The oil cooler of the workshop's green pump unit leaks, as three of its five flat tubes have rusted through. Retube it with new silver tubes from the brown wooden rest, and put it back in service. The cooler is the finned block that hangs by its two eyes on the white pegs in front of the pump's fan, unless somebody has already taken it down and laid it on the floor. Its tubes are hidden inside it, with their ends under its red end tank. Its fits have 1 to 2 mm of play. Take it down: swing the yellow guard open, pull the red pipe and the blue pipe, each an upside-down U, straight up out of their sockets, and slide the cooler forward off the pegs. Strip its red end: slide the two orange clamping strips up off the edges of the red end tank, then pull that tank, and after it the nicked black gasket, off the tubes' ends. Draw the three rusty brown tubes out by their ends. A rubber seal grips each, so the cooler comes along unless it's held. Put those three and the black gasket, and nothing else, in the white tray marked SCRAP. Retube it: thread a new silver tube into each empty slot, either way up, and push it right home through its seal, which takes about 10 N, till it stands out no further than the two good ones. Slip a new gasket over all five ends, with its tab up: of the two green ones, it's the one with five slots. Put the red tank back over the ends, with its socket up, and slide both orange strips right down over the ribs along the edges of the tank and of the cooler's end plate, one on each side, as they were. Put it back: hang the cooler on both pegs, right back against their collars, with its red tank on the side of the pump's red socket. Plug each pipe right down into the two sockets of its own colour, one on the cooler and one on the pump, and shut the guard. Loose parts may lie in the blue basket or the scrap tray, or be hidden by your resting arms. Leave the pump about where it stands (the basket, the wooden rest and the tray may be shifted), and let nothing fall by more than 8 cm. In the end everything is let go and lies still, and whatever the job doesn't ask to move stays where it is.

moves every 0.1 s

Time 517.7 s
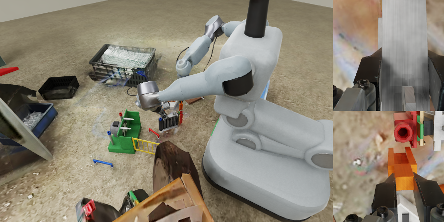C545 R527730491500600501408501461014e583615550 L506753475551583523540501408029e483629394

R495500496 L510499502
R495500496 L510499502
R495500496 L510500502
R496500497 L510500502
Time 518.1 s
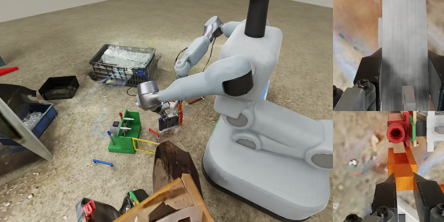C545 R525730490500600501408501461014e581615549 L506753475551583523540501408029e483629394

R496500497 L510499502
R496500496 L510499502
R495500495 L510500502
R496500496 L510500502
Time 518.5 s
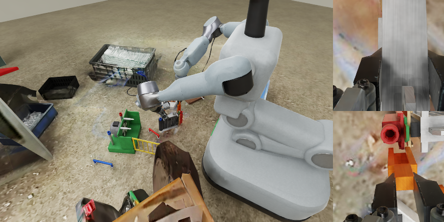C545 R524730490500600501408501461014e580616549 L506753475551583523540501408029e483629394

R496500496 L510499502
R497500497 L510499502
R497501497 L510500502
R497503496 L510500502
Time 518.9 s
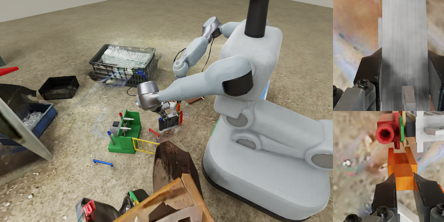C545 R522730489500600501408501461014e579616548 L506753475551583523540501408029e483629394

R498502496 L510499502
R500501497 L510499502
R500501498 L510500502
R500501498 L510500502
R500501498 L510499502
R501500497 L510499502
R501500497 L510500502
L510500502
L510499502
L510499502
L510500502
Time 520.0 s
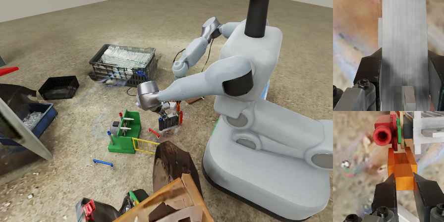C545 R522730489500600501408501461014e578616548 L506753475551583523540501408029e483629394

L510500502
L510499502
L510499502
R500501500 L510500502
R500502500 L510500502
R499503501 L510499502
R499504501 L510499502
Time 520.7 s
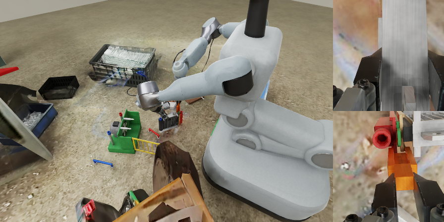C545 R522731488500600501408501461014e578617548 L506753475551583523540501408029e483629394

R499505502 L510500502
R500506502 L510500502
R500505502 L510499502
R501504502 L510499502
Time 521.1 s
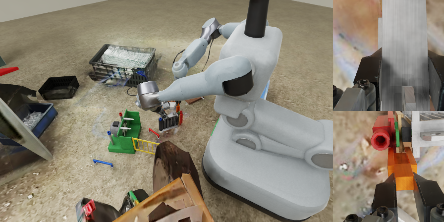C545 R522732488500600501408500461014e578617547 L506753475551583523540501408029e483629394

R501504502 L510499502
R501504502 L510500502
R501504502 L510499502
R501504502 L510499502
R501504502 L510499502
R501504502 L510499502
R501504502 L510499502
R501504502 L510499502
R501504502 L510499502
R501504502 L510499502
R501504502 L510499502
R501504502 L510499502
R501502502 L510499502
R501499502 L510499502
R501497502 L510499502
R501495502 L510499502
R500496502 L510499502
R500498503 L510499502
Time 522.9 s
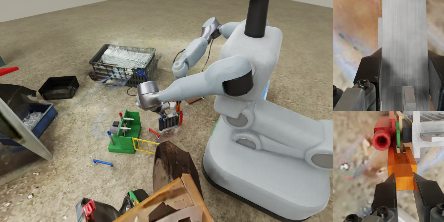C545 R522731488500600501408501461014e578617548 L506753475551583523540501408029e483629394

R499499503 L510499502
R499499503 L510499502
R499499503 L510499502
R499499503 L510499502
R499499502 L510499502
R500500502 L510499502
L510499502
L510499502
L510499502
L510499502
L510499502
R499500501500501501490 L510499502
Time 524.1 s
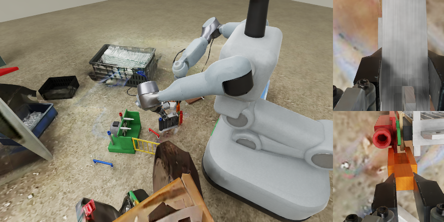C545 R522730488500600501408501461014e578617548 L506753475551583523540501408029e483629394

R499501502 L510499502
L510499502
L510499502
L510499502
L510499502
L510499502
L510499502
L510499502
L510499502
L510499502
L510499502
L510499502
L510499502
L510499502
L510499502
R500501499499499500490 L510499502
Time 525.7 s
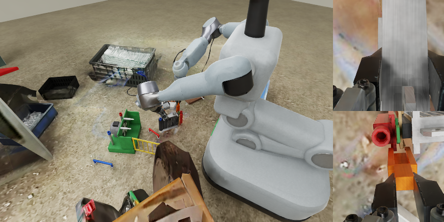C545 R522731489500600501407500462014e578617548 L506753475551583523540501408029e483629394

R500503499 L510499502
R500504500 L510499502
R500504501 L510499502
R500505500 L510499502
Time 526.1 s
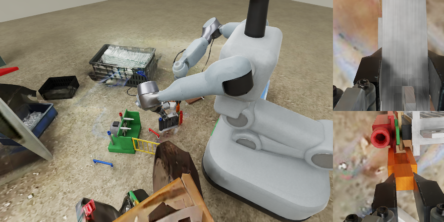C545 R522732489499600500408499461014e579617548 L506753475551583523540501408029e483629394

R500504500 L510499502
R500503499 L510499502
R500502499 L510499502
R501502499 L510499502
R501502499 L510499502
R500502499 L510499502
R500502499 L510499502
R501502499 L510499502
R501502499 L510499502
R501502499 L510499502
R501502499 L510499502
R500502499 L510499502
R500502499 L510499502
R501502499 L510499502
R501500499 L510499502
R500498499 L510499502
R500496500 L510499502
R501494499 L510499502
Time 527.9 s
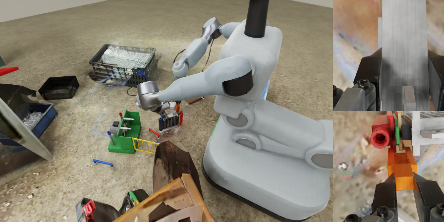C545 R522731488499600500408499461014e579617548 L506753475551583523540501408029e483629394

R500495500 L510499502
R500497500 L510499502
L510499502
L510499502
L510499502
L510499502
L510499502
L510499502
L510499502
L510499502
L510499502
L510499502
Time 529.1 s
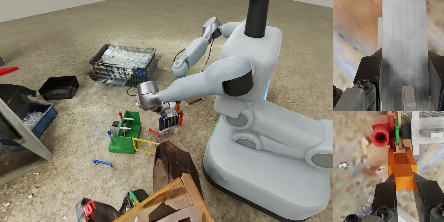C545 R522730488499600500408499461014e579617548 L506753475551583523540501408029e483629394

L510499502
R500501500 L510499502
R500502500 L510499502
R500503500 L510499502
R500504500 L510499502
R500506499 L510499502
R501507499 L510499502
R501506499 L510499502
